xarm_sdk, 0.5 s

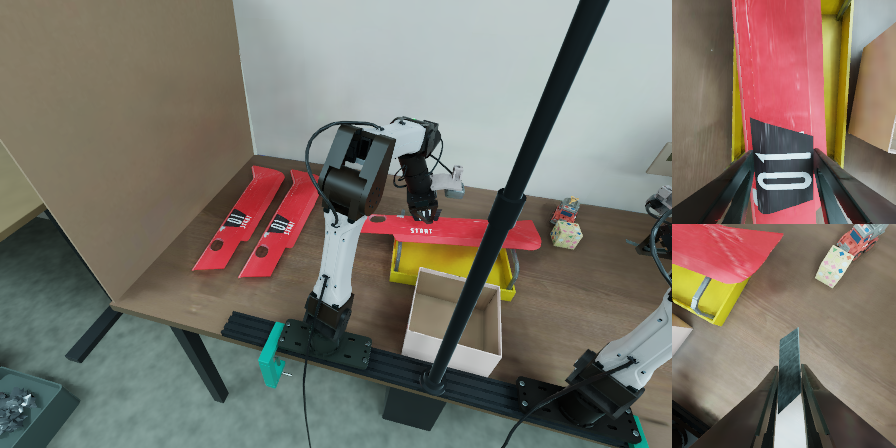R 287 -369 225, 42 27 -87, 53 -85 0, 16. L 350 74 169, 9 -38 -92, -99 -12 -5, 48. Camera -355 126 725, 72 20 -67, 27 -96 0
right.set_servo_cartesian([286.7, -369.3, 224.8, -179.7, -29.8, 31.8])
right.set_gripper_position(145)
left.set_servo_cartesian([350.5, 74.4, 168.7, -177.0, -22.7, -84.3])
left.set_gripper_position(440)

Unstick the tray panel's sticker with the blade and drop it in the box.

right.set_servo_cartesian([286.8, -369.2, 224.8, -179.7, -29.8, 31.8])
right.set_gripper_position(4)
left.set_servo_cartesian([237.7, 22.2, 181.7, -176.3, -10.7, -103.2])
left.set_gripper_position(320)
